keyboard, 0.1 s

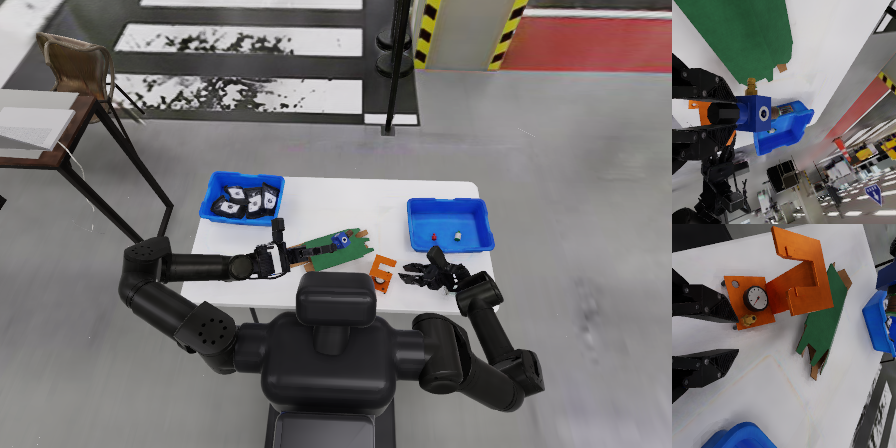R 244 1259 522, -66 65 38, 57 10 82, 32. L -25 1119 553, 82 42 39, 54 -80 -27, 25. Camera 1323, -1 86 50, 100 1 0

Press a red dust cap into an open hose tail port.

R> d4 f1 w1 k2 e4 L> x25
